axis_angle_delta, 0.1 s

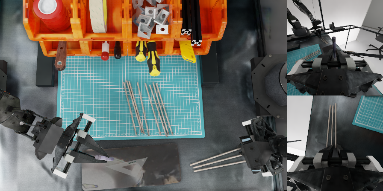R -188 -320 30, -12 34 -93, 96 27 -2, 11. L -196 74 142, -44 -88 -18, -89 45 0, 7. Camera -167 8 791, 19 -5 -98, -3 -100 5

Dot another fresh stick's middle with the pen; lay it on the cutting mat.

right position: 0.4 -0.3 -0.6; rotation: -0.32 -0.90 0.28 1.7; gripper: 1.0
left rotation: -0.89 0.33 -0.31 0.1; gripper: 0.0
